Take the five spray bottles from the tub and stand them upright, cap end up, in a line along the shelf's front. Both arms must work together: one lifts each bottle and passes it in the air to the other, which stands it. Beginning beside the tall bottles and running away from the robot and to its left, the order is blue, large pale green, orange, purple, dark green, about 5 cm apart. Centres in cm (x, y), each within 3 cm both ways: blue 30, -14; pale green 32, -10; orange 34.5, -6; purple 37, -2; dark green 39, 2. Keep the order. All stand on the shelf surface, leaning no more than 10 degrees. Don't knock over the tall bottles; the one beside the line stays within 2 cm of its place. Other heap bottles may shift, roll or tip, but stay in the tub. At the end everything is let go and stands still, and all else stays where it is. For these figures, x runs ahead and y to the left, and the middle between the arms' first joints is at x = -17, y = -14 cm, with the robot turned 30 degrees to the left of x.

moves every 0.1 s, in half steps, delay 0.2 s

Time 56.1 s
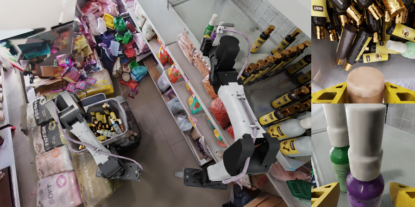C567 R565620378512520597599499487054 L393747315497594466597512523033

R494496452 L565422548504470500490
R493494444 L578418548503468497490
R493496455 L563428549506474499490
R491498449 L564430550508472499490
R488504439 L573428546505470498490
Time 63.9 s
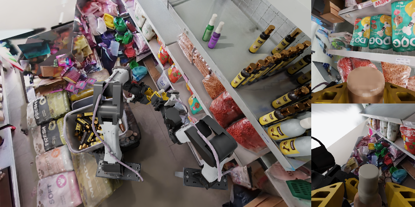C567 R508677342469510595582553521045 L500695340582554478514518597033

R503488516
R503492512
R502498505
hold
hold
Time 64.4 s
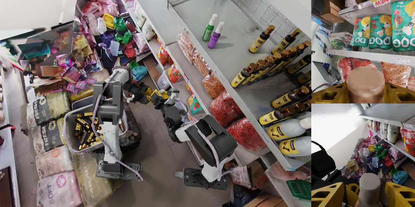C567 R508676343470508595582553521045 L500695340582554478514518597033

hold
R501500502500500500460
R500500500500500500460
R496496500502498499481
R495496498502500499482
R496496500502500499482
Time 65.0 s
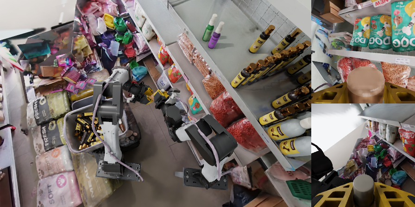C567 R509676344471509595582553520020 L500695340582554478514518597033

R497496499
R497496499 L500500500500500500528
R498496501 L500500500500500500528
R498496501 L500500500500500500522
R497496499
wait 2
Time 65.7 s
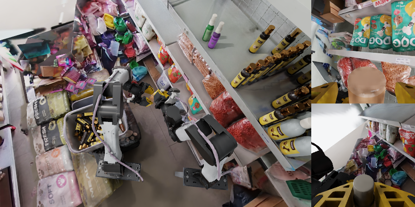C567 R509676344471509595582553521020 L500695340581554478514518597059

R509486500 L486492504
R513476501 L475484507
R525450502500504496490 L447482513506502504500
R535418504503508492490 L419486520513502510500
R534414507509508496490 L426500520513502510500
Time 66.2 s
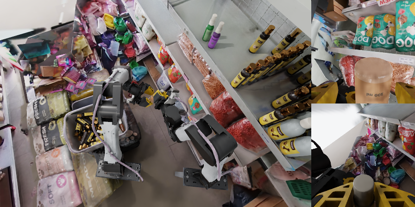C567 R509678343471512595584551519020 L500692338581553475515521596059

R535410509511510495490 L427526508515504515500
R539420509507512490490 L430546494514508522500
R548408509506514489490 L420558483513508525500
R540414511511512495490 L434548479507504521500
R542412510511512495490 L435552476507504521490
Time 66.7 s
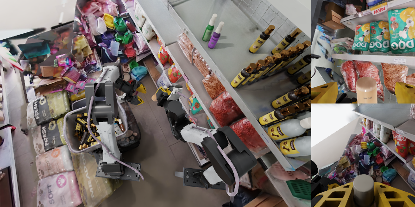C567 R513667344474517595588544516020 L487693340578559479515514598059

R544420507507514490490 L435558472509506525490
R552408508506516489490 L426566467508506527495
R541410508511514495490 L440552472503506523500
R543408507512514493490 L437554471503506523500
R546416506507514490490 L432560471508506523500
